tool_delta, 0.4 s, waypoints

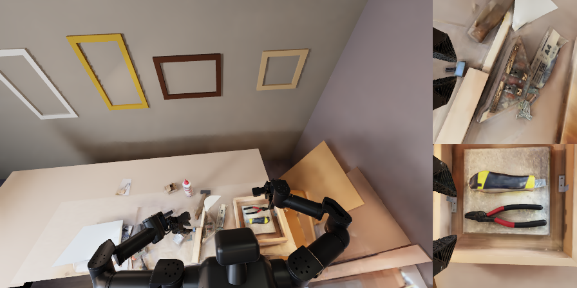R 326 1167 487, 4 100 0, -9 1 100, 56. L -204 1255 356, 44 88 16, 31 1 -95, 22. Camera 1336, -2 75 66, 100 2 0

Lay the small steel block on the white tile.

R500500500500500500499 L461503496504503489499
